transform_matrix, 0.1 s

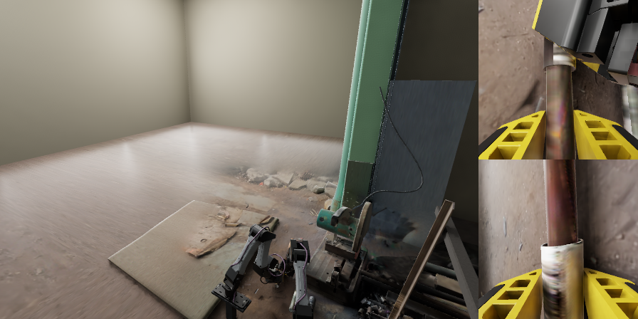R 454 112 24, 28 54 -79, 20 -84 -50, 35. L 362 98 29, 67 -19 -72, 20 -89 41, 26. Camera -830 -450 1262, 77 55 -31, 58 -81 0
right matrix: 0.937 0.201 0.285 0.454 0.016 -0.840 0.542 0.112 0.348 -0.504 -0.791 0.024; gripper: 0.035
left matrix: 0.719 0.197 0.666 0.362 0.418 -0.888 -0.189 0.098 0.555 0.415 -0.721 0.029; gripper: 0.026

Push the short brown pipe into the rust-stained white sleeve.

right matrix: 0.937 0.203 0.285 0.454 0.017 -0.840 0.542 0.112 0.349 -0.503 -0.791 0.024; gripper: 0.024
left matrix: 0.719 0.197 0.666 0.362 0.418 -0.888 -0.189 0.098 0.554 0.415 -0.722 0.029; gripper: 0.016
